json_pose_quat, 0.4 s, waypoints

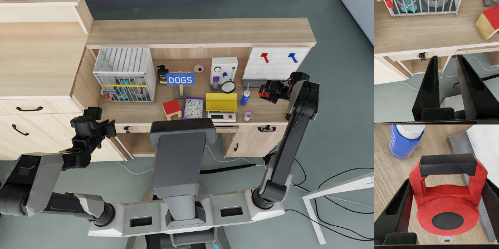R 495 -463 122, 64 42 -64, 76 -49 43, 66. L 315 266 265, 82 -18 -55, -19 -98 4, 19. Camera -109 -16 997, 46 -3 -89, -10 -100 -2
{"right": {"position": [0.495, -0.463, 0.122], "rotation": [0.002, 0.753, 0.505, 0.422], "gripper": 0.066}, "left": {"position": [0.315, 0.266, 0.265], "rotation": [0.064, 0.876, -0.073, 0.472], "gripper": 0.019}}

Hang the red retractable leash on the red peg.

{"right": {"position": [0.518, -0.467, 0.156], "rotation": [0.013, 0.772, 0.322, 0.548], "gripper": 0.025}, "left": {"gripper": 0.020}}
